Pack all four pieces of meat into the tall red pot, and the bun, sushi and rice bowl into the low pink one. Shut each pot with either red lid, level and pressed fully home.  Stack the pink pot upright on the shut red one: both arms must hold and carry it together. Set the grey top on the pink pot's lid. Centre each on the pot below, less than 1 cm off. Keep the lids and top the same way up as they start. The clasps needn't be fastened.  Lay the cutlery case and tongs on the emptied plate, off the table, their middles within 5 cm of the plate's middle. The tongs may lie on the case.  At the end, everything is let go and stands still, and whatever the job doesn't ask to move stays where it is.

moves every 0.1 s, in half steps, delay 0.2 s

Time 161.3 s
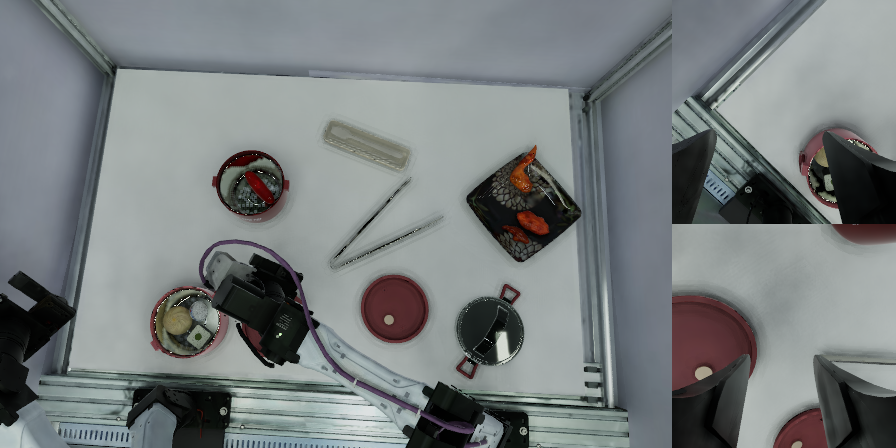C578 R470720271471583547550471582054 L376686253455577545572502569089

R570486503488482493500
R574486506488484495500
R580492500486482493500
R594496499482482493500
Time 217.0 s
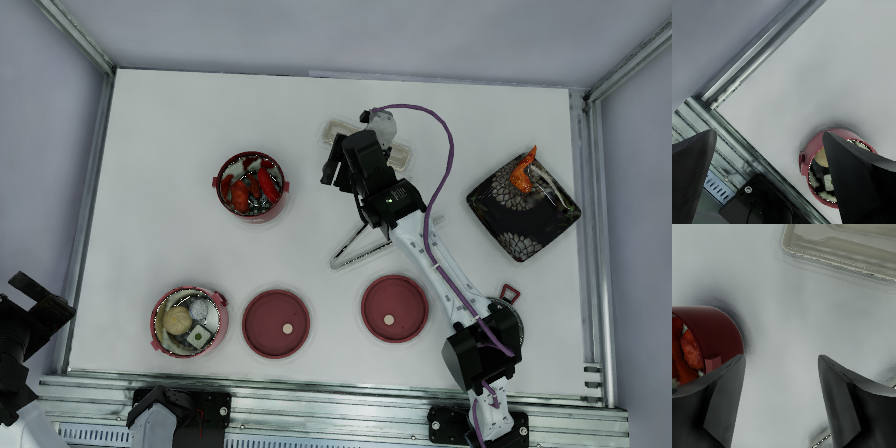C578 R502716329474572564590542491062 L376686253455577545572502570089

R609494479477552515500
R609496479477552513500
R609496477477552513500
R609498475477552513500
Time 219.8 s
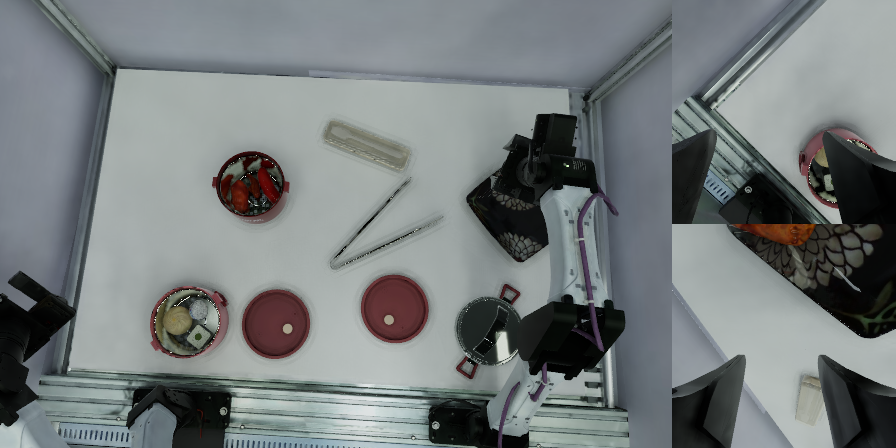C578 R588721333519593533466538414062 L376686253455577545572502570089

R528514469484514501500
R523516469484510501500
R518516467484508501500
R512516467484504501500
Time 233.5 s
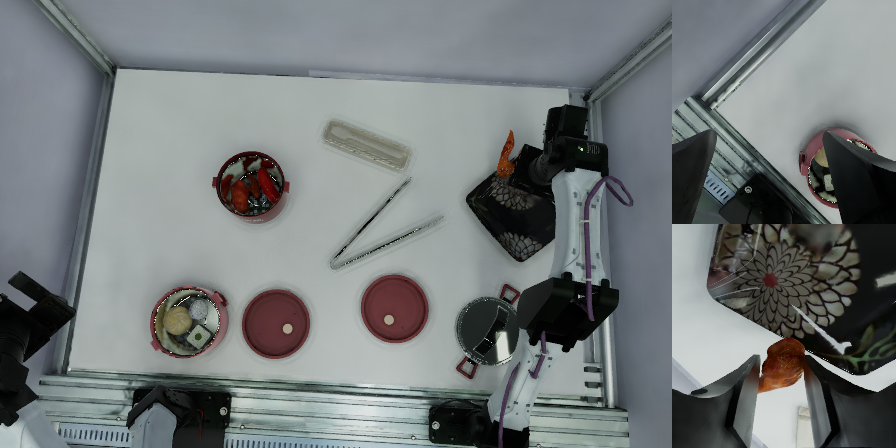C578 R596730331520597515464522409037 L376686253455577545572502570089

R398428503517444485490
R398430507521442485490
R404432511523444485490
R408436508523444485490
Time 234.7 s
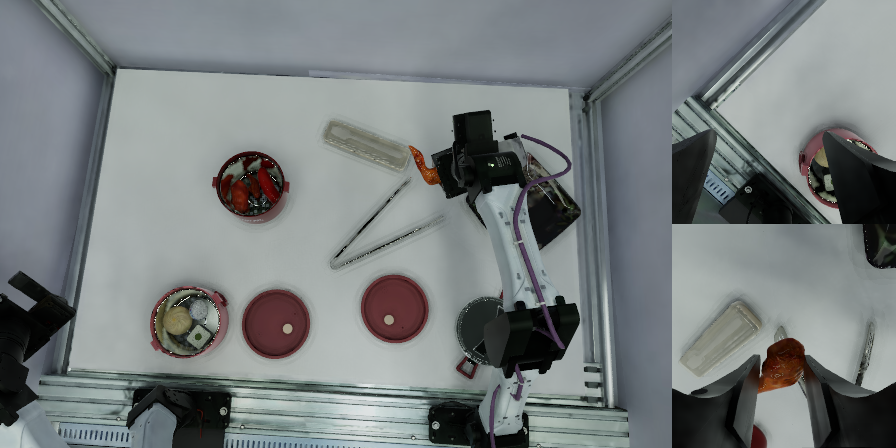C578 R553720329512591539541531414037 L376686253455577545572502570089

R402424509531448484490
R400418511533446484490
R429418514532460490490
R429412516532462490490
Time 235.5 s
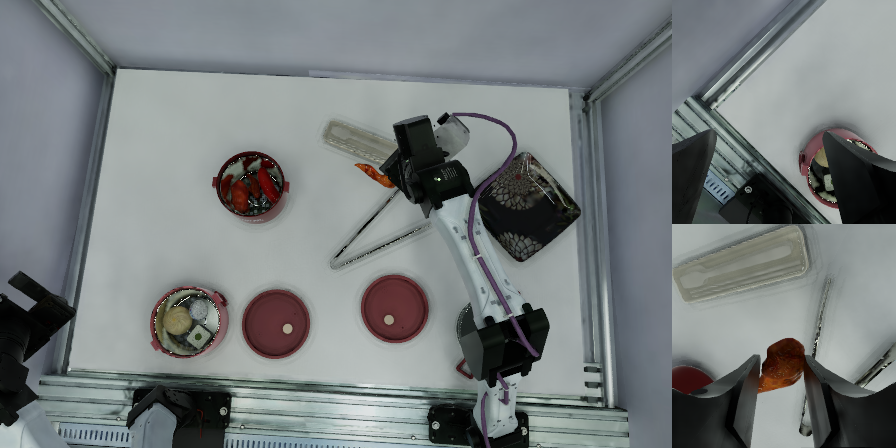C578 R529715327502585552577531445037 L376686253455577545572502570089

R427420516532466492490
R419428516530464493490
R417436516530462491490
R429442517528468493490
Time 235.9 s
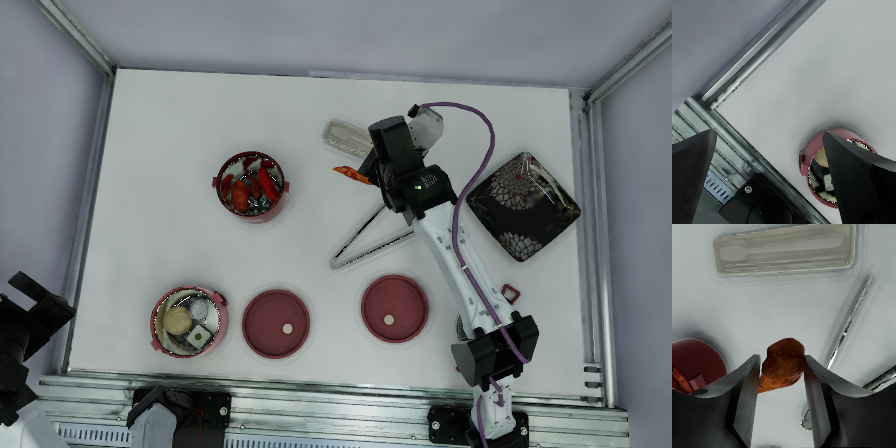C578 R518709327496581559587532462037 L376686253455577545572502570089

R418452512528466491490
R410456510527464489490
R421456516528468493490
R411452516532466492490
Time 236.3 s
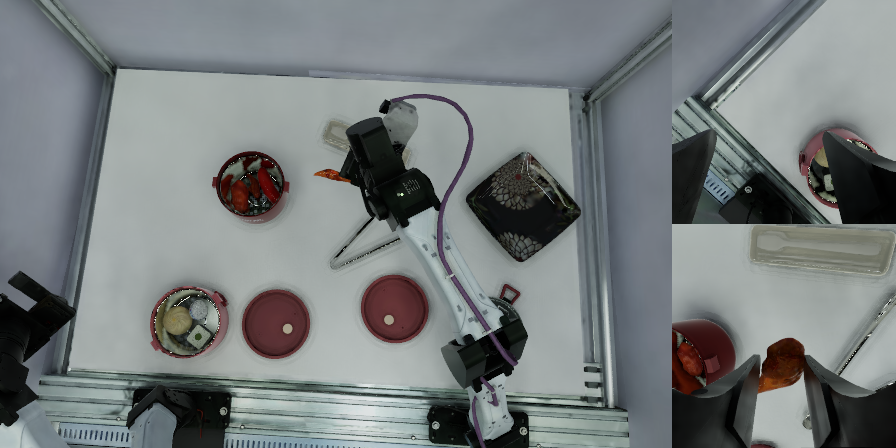C578 R507704327489576564594530481037 L376686253455577545572502570089

R409452512534464492490
R421450516534470494490
R409452516536468496490
R403452515538466496490
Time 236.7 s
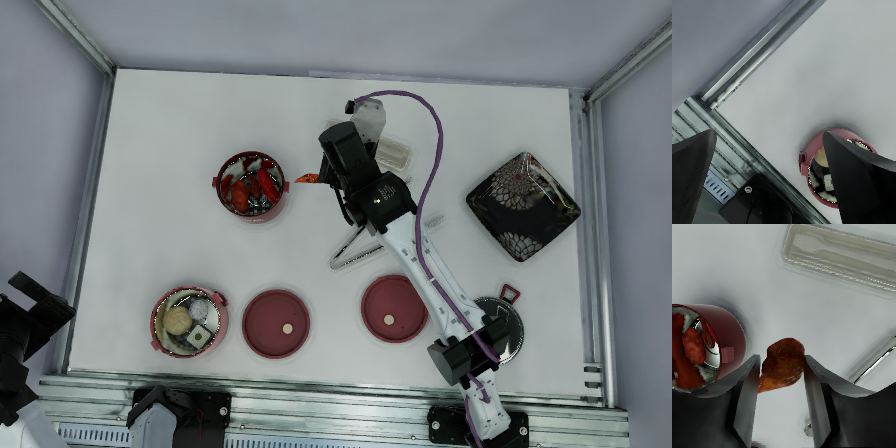C578 R497703326483572567597526497037 L376686253455577545572502570089

R417454518536472498490
R409458516538470498490
R403458515540468496490
R413460516538474498490
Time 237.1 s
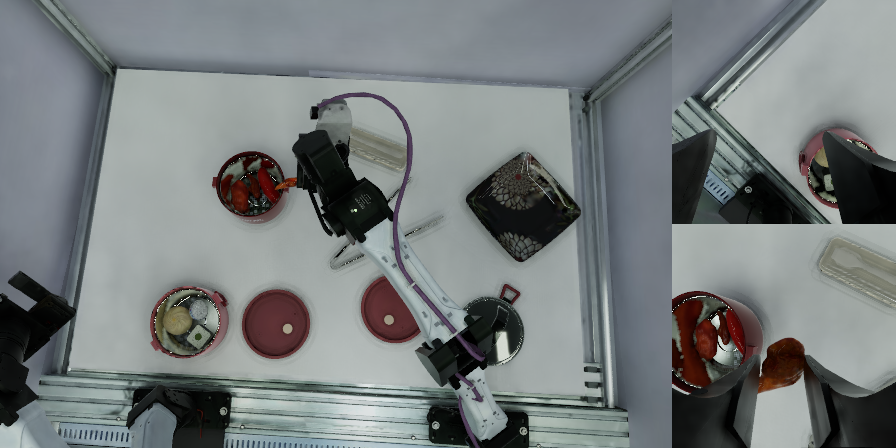C578 R487702326475566571597521514037 L376686253455577545572502570089

R405472515538472498490
R401480513540472498490
R411478514538474500490
R411496514538476500490
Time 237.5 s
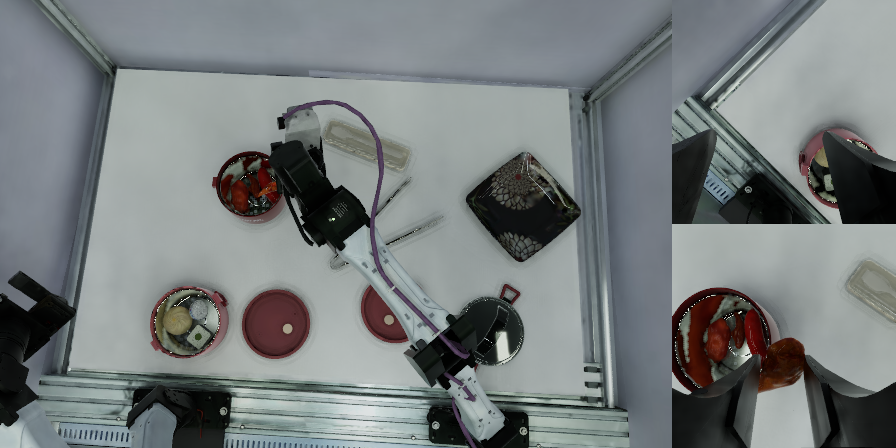C578 R476704326468560573595514529037 L376686253455577545572502570089

R414514510534476498490
R418528512532478496490
R430538509524482497490
R446536509518488499490
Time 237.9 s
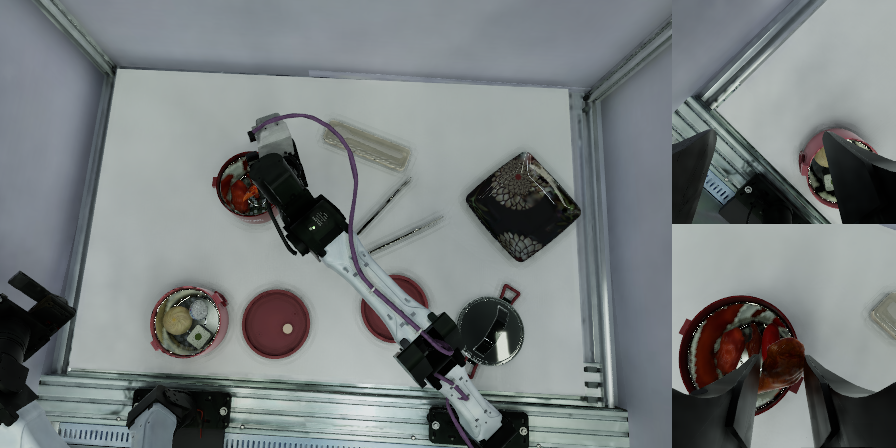C578 R465708326461553576591507542037 L376686253455577545572502570089

R462524506514492501490
R470510507514494503490
R472500507512496505490
R472496505512496505490
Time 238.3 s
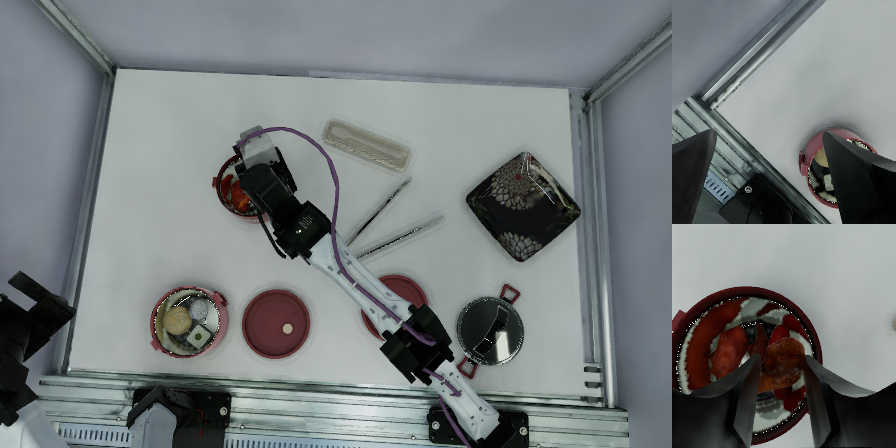C578 R460718326459553575588501547037 L376686253455577545572502570089

R472498503510496506490
R474498501508496506490
R474498501506496504490
R476500499506496504490
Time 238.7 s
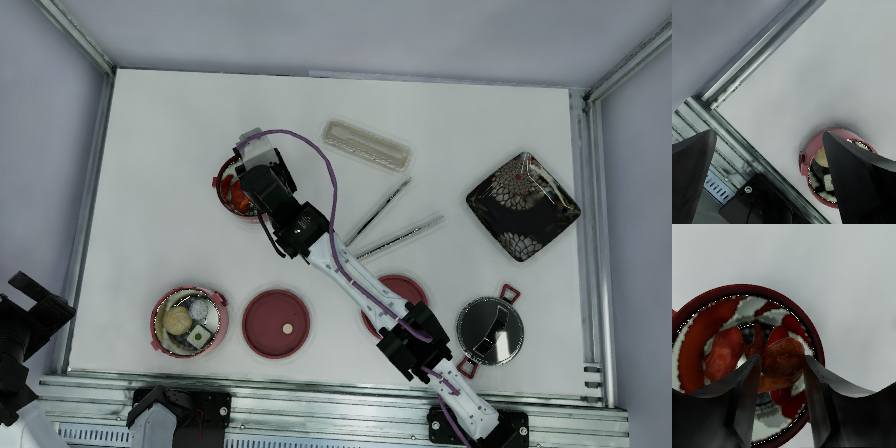C578 R460721327460552575588499548037 L376686253455577545572502570089

R476500499506496504490
R476486499506496506490
R474476499508498508490
R476474499508498508490
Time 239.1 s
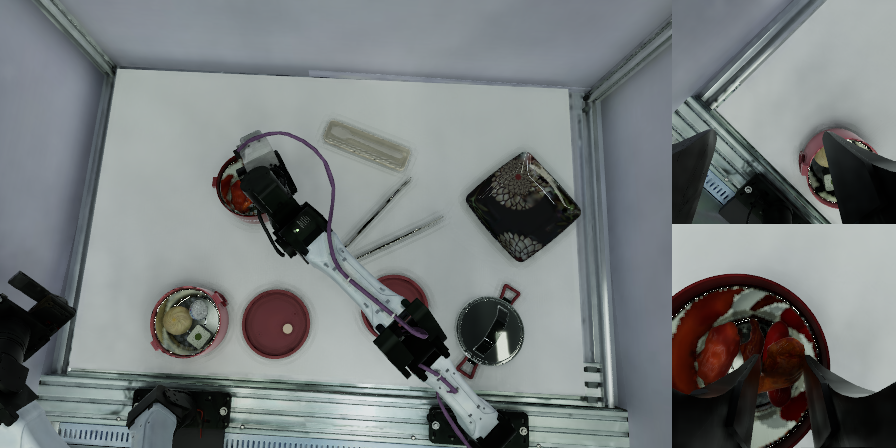C578 R460725327460554574588499548037 L376686253455577545572502570089

R474474499508498508490
R476474499508498508490
R476472501508498508490
R476472501508498508490
R476472501508498508490
R476472501508498508490
R476472501508498508490
R478474501508498508490
R482474501506498506490
R488478505506498506490
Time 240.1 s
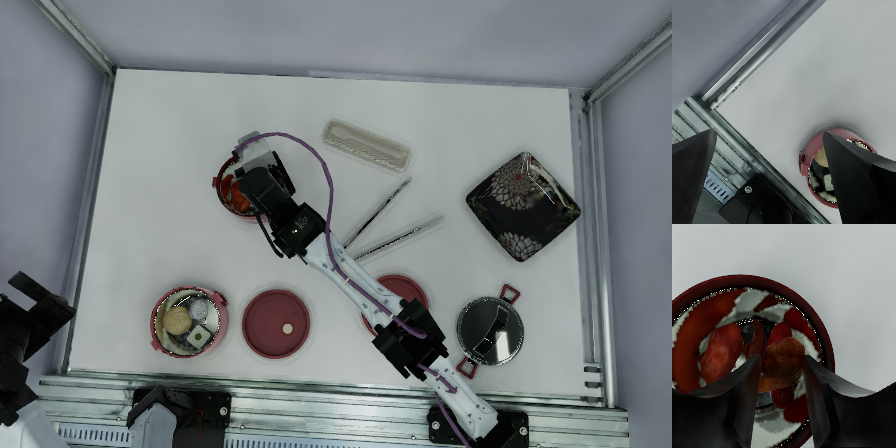C578 R459725327460554574587499548037 L376686253455577545572502570089

R494480506506500506490
R498486506
R498488504
R500490504
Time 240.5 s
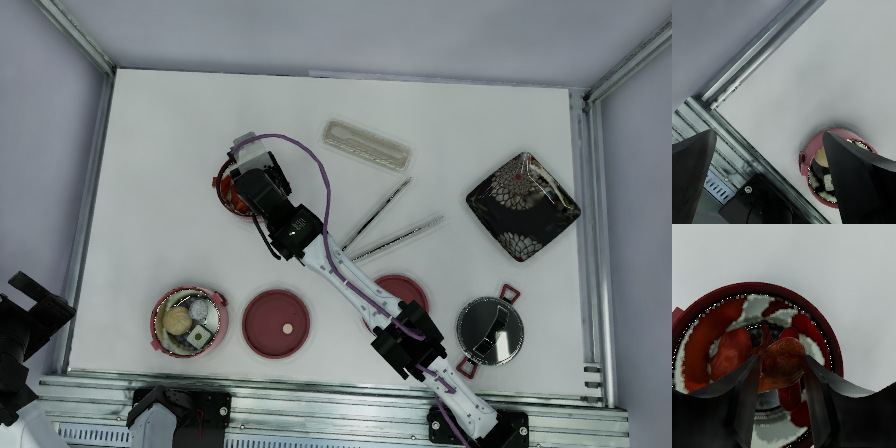C578 R457724326458552575587499549037 L376686253455577545572502570089

R500492504
R500492502
R500492502
R500492502
R500492502
R500492502
R502492502
R502494502
R502494502
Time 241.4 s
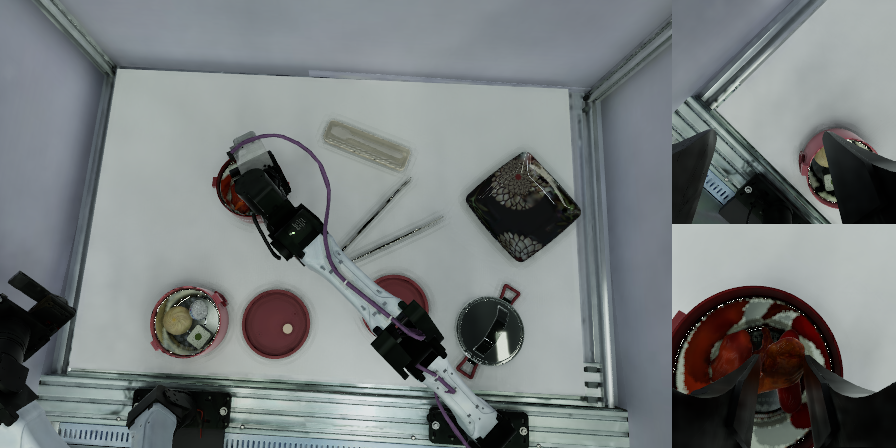C578 R457723327458551575587499549037 L376686253455577545572502570089

R502492500
R502490502
R502490500
R502490500500500500514 L500494500
R502490500500500500513 L502488500
R502486500502500502513 L504480502500504500500
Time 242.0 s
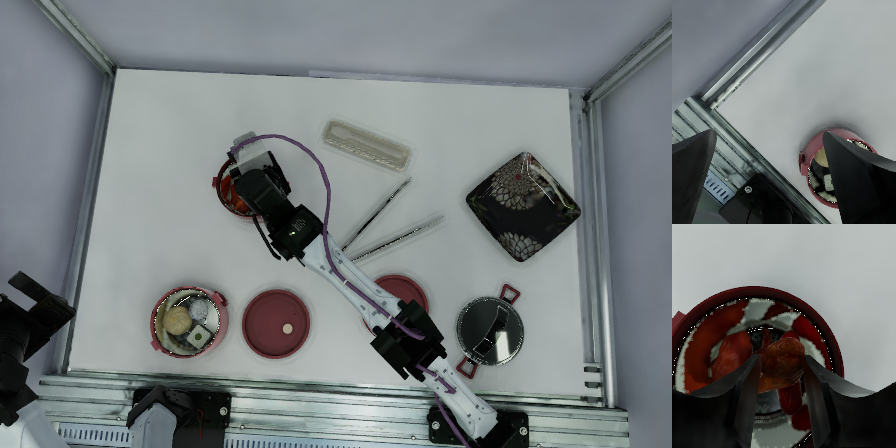C578 R457724327458551575587499549037 L376686253455577545572502570089

R502480500 L508470506500506500500
R506466498 L517470513500514500500
R512454495504500504500 L529478523498524500500
R529436487502500502500 L550500532496536498500
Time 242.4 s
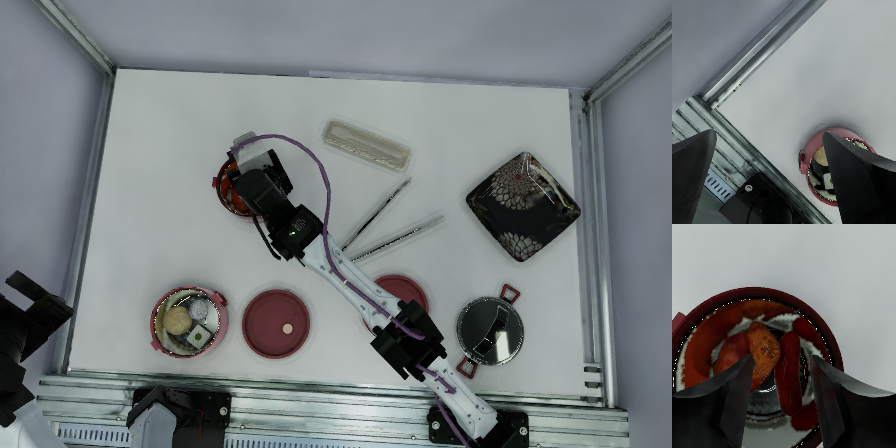C578 R457723327458550575587500549049 L376684253455577545572502569089

R547418478 L562518539496546498500
R565398471502502502500 L564528539498550498460
R574386464502502504500 L564538537498548498460
R573396472502502504500 L554534531498542500460
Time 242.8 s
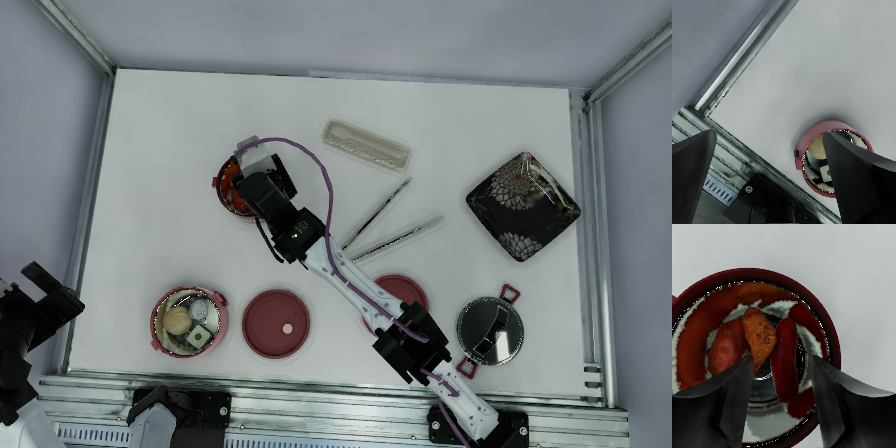C578 R460724324459554574587498549049 L382684258462577551582502558085

R581418472500502502540 L552528532502540502487
R585444470498502500540 L552524532504540502491
R588464460494500496530 L554526529504540502500
R588462458 L555526527504542502500
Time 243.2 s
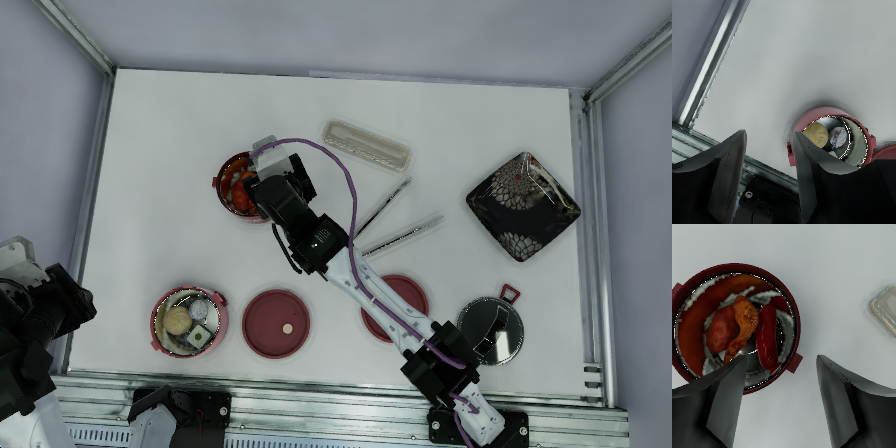C578 R470712319461553575588498547073 L390689262474579555591502541040

R586454458498500502500 L557526527504542502500
R584452458500500502500 L557528525504542500500
R584450458500502504500 L559526523504542500500
R584456458500502504500 L561526521504542500500
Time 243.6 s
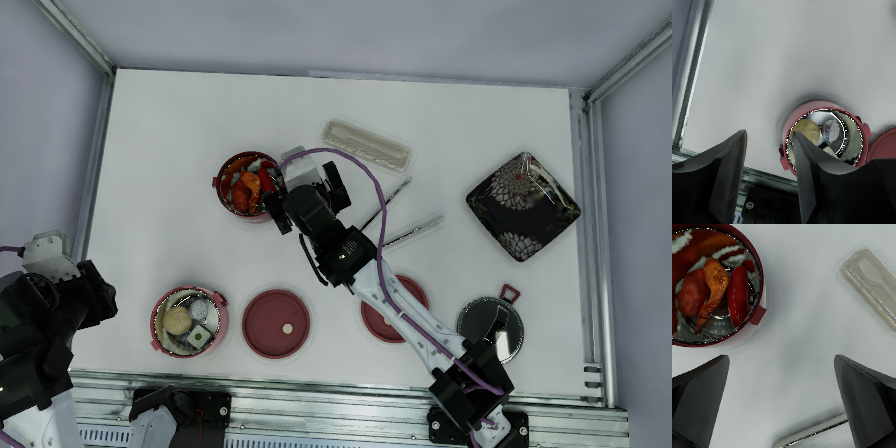C578 R484711312465558574589496545089 L398694265484579559597502524039

R584464456498500502500 L561526519504542502500
R586466456496502502500 L563526517504542502500
R586468456496502502500 L563526515504542500500
R586474452494502500500 L563526513504540500500
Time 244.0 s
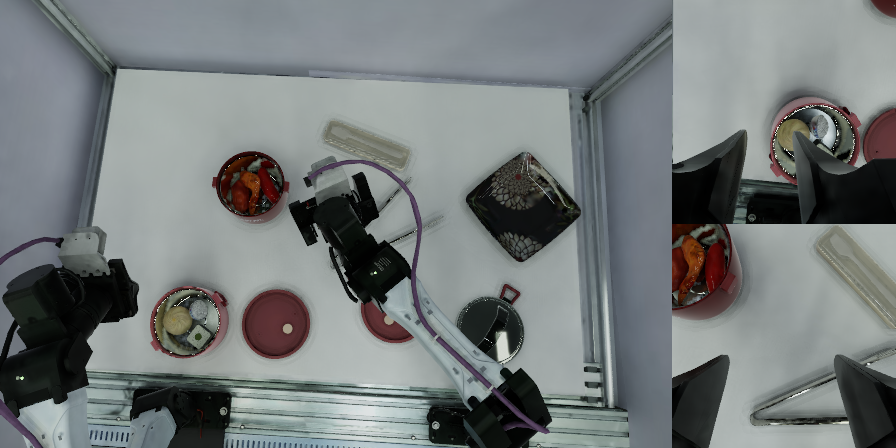C578 R496707307468559574590496543089 L407698268496579561600501505039

R588480448492502498500 L565526509506542500500
R589486446492504496500 L566528507506542500500
R591492441490504496500 L564526505506542498500
R593496439488506497500 L564526503506542498500
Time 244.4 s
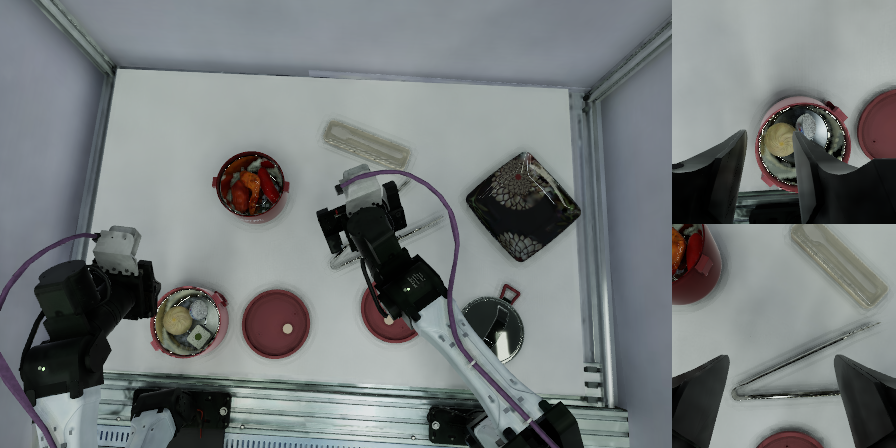C578 R508702302470558576592497539089 L416702269507579560599501487039

R593496439486506497500 L564526503506542498500
R591498439486506497500 L566528499504542498500
R591502437486508497500 L566528497506542498500
R591506435484508495500 L566528495506542498500
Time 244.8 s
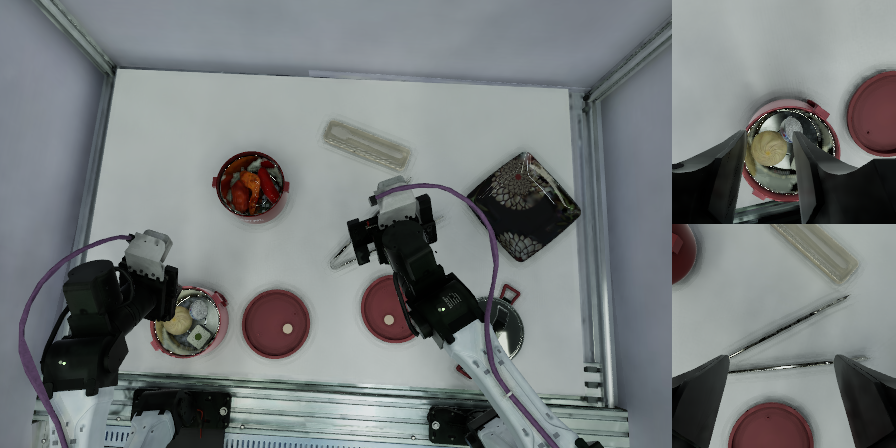C578 R521698296474559577594497534089 L424706269518579558595501469039

R589506436484508497500 L564530493506542498500
R589506436484510497500 L566530491506542498500
R591510431482512497500 L564530491506542496500
R587512432482512497500 L564532489506542496500
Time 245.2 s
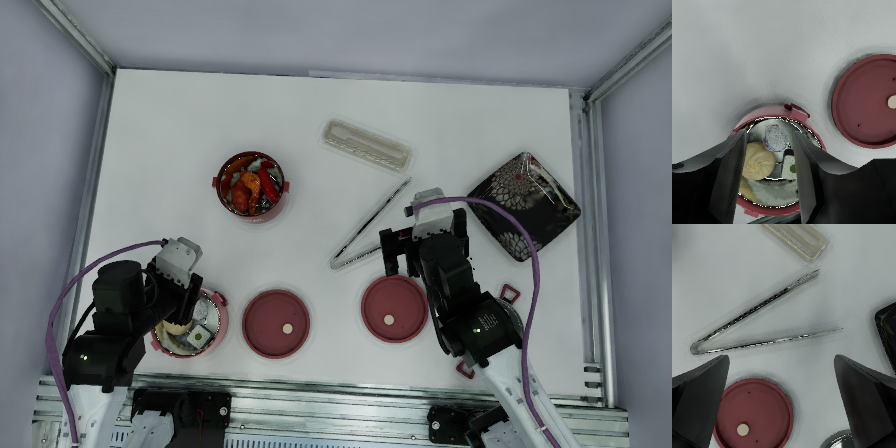C578 R534695290480560577596497528089 L433711268529579555588501453039

R587512432482514497500 L564532491506542496500
R587514432480514497500 L566536491506544496500
R585516432480516499500 L566536493504544496500
R585516430480518499500 L566540495504542496500
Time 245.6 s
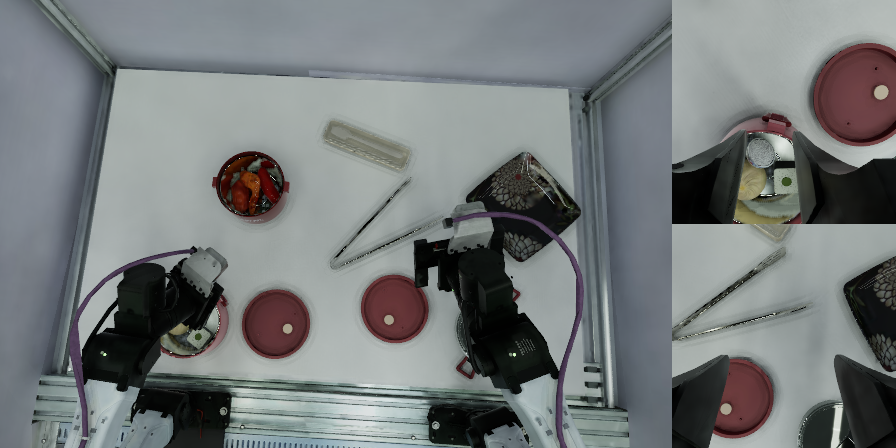C578 R548692284487562578598497519089 L442715266538578550578501438039

R583518428480518501500 L568540499504542494500
R581518428480520501500 L568538499506540494500
R581518430478522503500 L562534501506538494500
R579520430478524503500 L556530503506534494500
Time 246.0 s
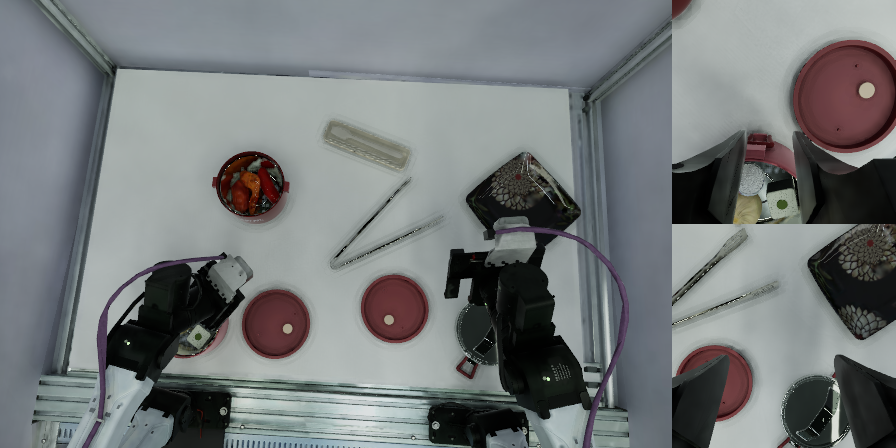C578 R561690278497564577600497506089 L450721266547578542566501425039

R575520432478522503500 L552526503506530494500
R573514432480524505500 L542522502504526494500
R573508432482526505500 L536518498504522494500
R565504439484526507500 L528514497502518494500
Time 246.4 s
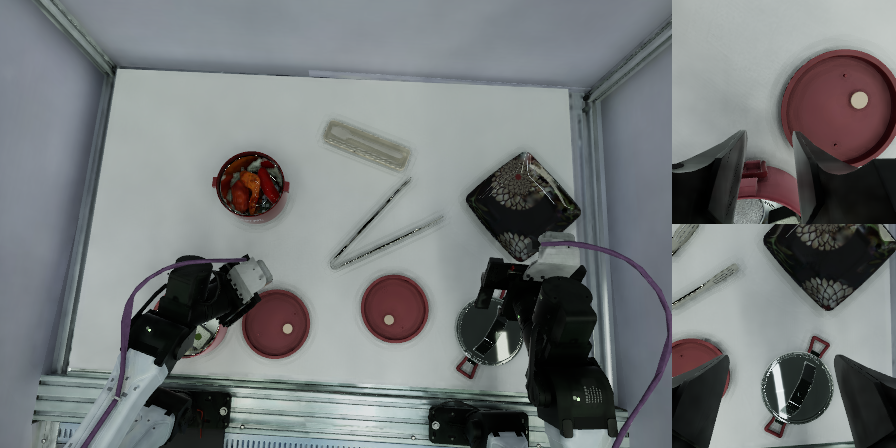C578 R575690271509567574600497491089 L457726267553577536555501417039

R565498441486526507500 L522510493502514496500
R565492445488528509500 L515508489500512496500
R556490449492524508500 L511508489500510496500
R556486449492526508500 L509508488498510496500
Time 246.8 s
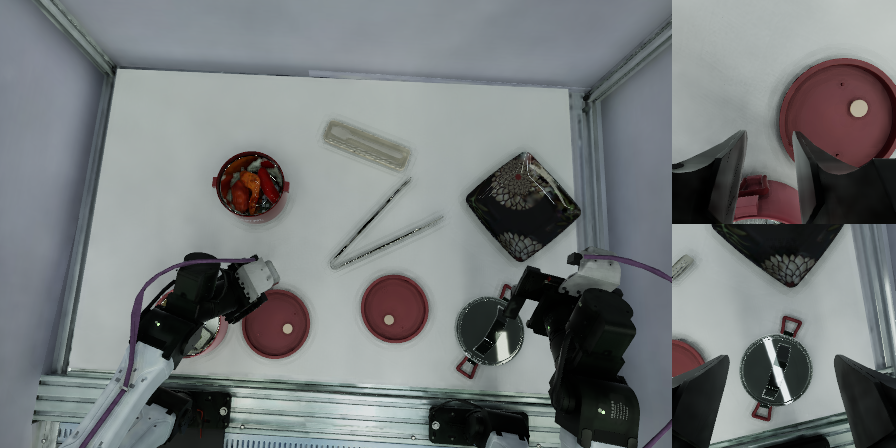C578 R588690264521571567596497473089 L460727268556575535551502414039

R554484449492528508500 L509508488498510498500
R544482456492524508500 L509508488498508498500
R542484458492522510500 L507508488498508498500
R534492460491518510500 L507510488498508498500
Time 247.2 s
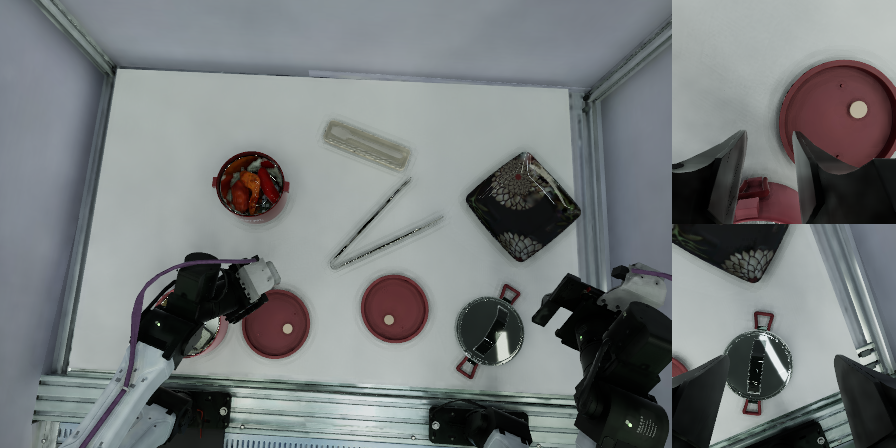C578 R600687258532572562590497456089 L460727268556575535550503414039

R530494462492516510500 L507508488498508498500
R521496469492512510500 L507508488498508498500
R511498473494508510500 L507508488498508498500
R505502478494506510500 L507510488498508498500
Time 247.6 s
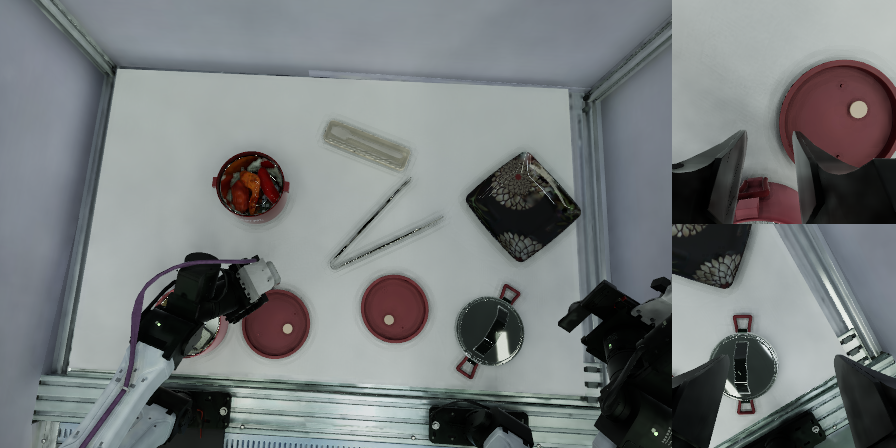C578 R608685254539573556583497445089 L460727268556575535550503413039

R505504478494506510500 L507510488498508498500
R503502480496506510500 L507508488498506498500
R499502484496504508500 L508506490498506498500
R497508486496502508500 L508506490498506498500
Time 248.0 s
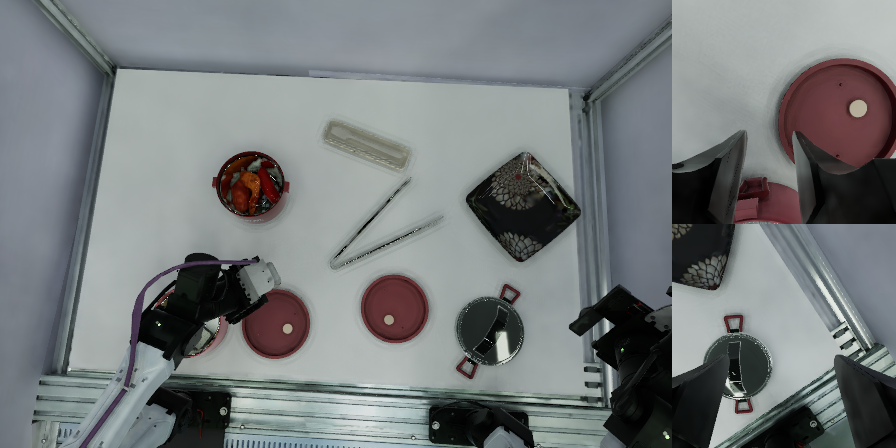C578 R612684251542574552580498440089 L460727267556575534549503413039

R493512486496502508500 L508506492498506498500
R493516488496500508500 L508506492498506498500
R492518490496500508500 L508506492498506498500
R490518491496498508500 L508506492498506498500
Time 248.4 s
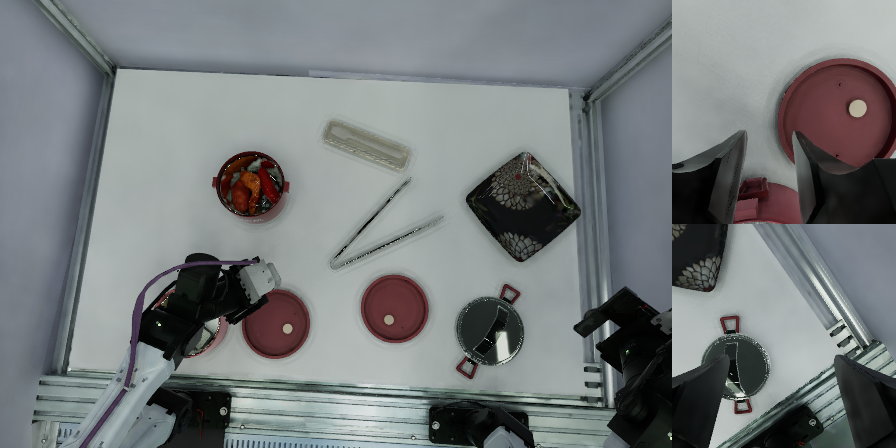C578 R613684250543574551578498438089 L461727267556575534549503413039

R490518491496498508500 L508506492498506498500
R490518491496498508500 L506504492
R490518491496498508500 L504504494
R490518492498498508500 L502502496
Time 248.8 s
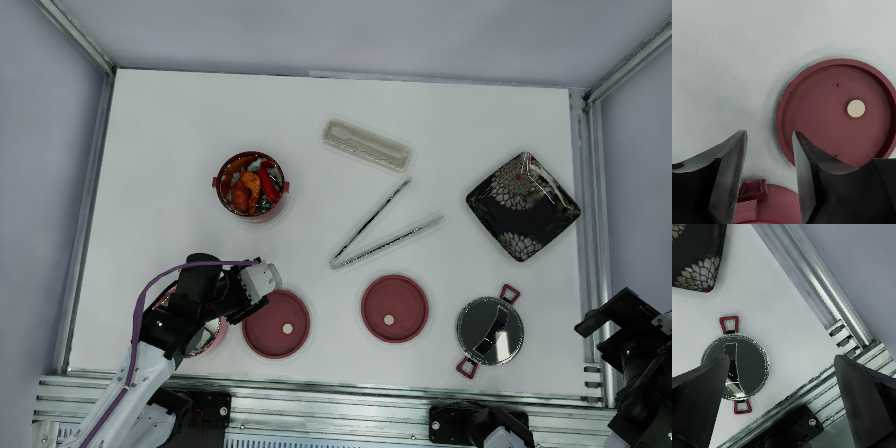C578 R613684250543574551578498438089 L461728267557575533548502412039

R490516492498498508500
R490508494
R492504496
R492502496
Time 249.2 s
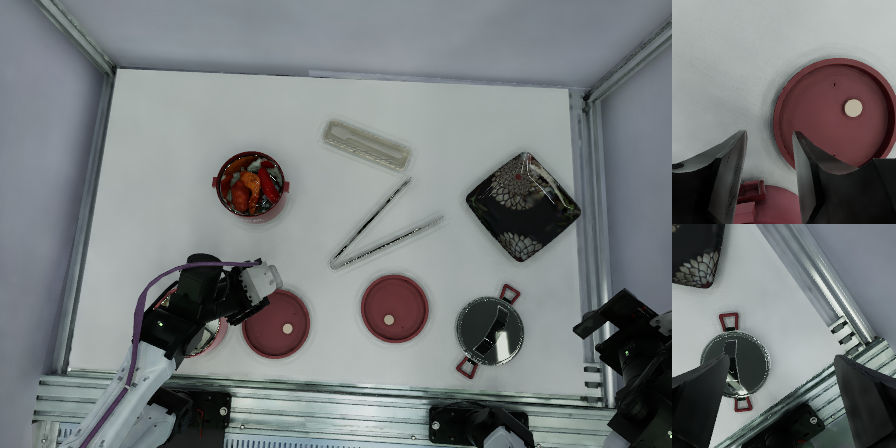C578 R613686249541576551578499438089 L461728267558575532547502412039

R492502496
R492502496
R492502494
R492502494
R492502494
R492502496
R492502496
R494504494
R494504494 L500506500500498498500
R494504494 L500512500498496498500
R494504494 L502530498
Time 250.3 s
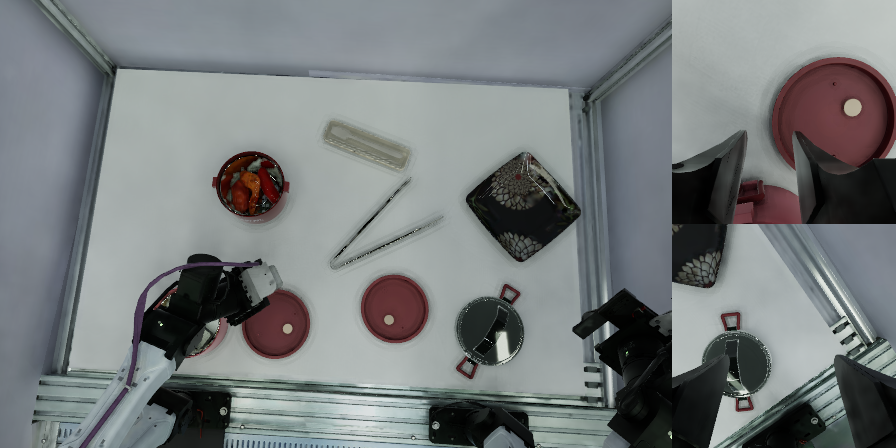C578 R613686250541576551578500438089 L462728266558575532547501412039

R494504496 L504542500498494498500
R494504496 L506552502
R494504496 L506548506
R494504496 L505536512502494498500
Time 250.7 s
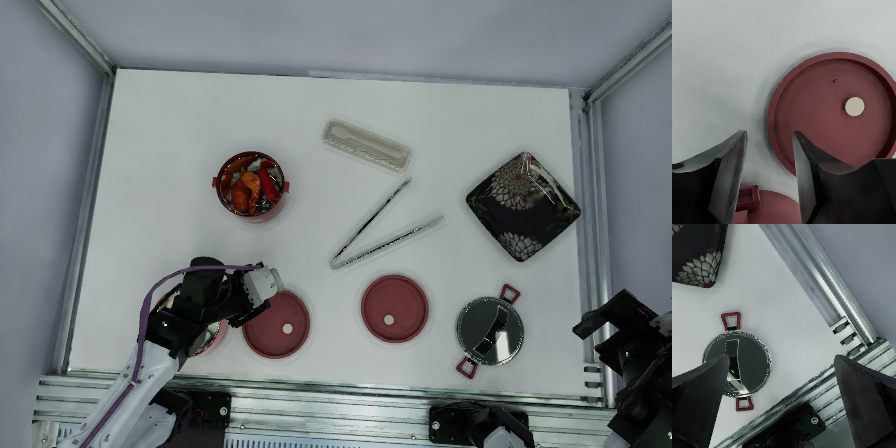C578 R613686249541576551579500438089 L461733265558576531547500411039

R494504496 L505522516504494498500
R494504496 L505516516504494498500
R494504496 L503514514504494498500
R496504496 L500516510502494498500
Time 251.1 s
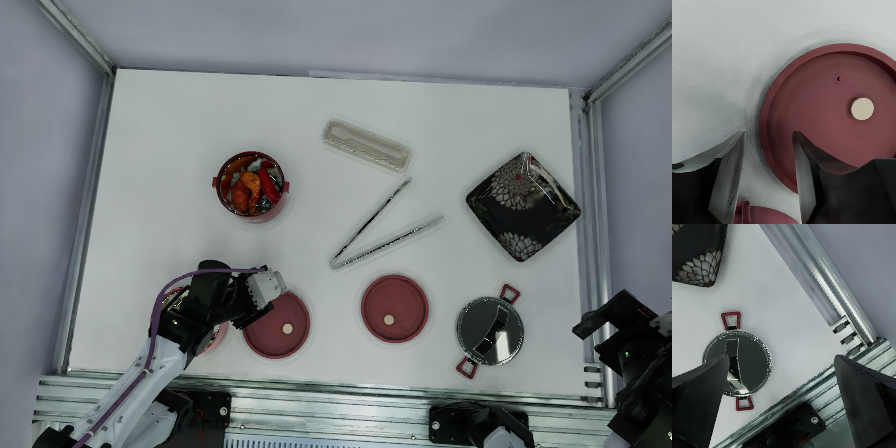C578 R613686249540576551579500438089 L462740264558576530546499411039

R496504498 L500518508502494498500
L500514508500494500500
L500514508502496500500
L500512510504498500500
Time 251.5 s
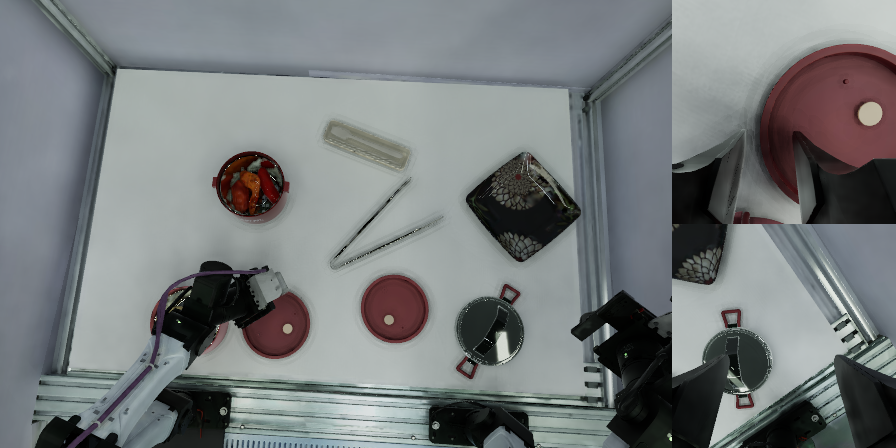C578 R612686249540576551579500438089 L462743265558575531546500411039

L498510508
L498506506
L498500508
L498498508
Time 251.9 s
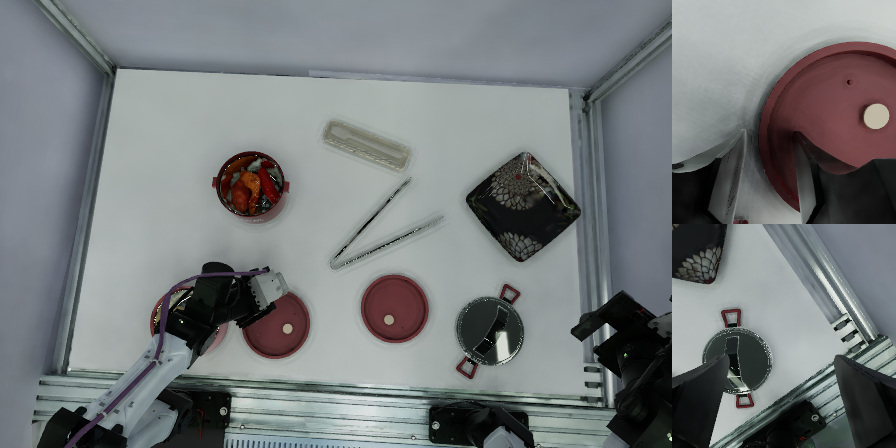C578 R612686249540576551579500438089 L462745265559575531546500411039

L498500506
L498500504
L498500504
L496500504
L496500504
L498500504
L496500504
L496500504
L496500504
L498500504
L498500504500498502461
L498500504500498502461
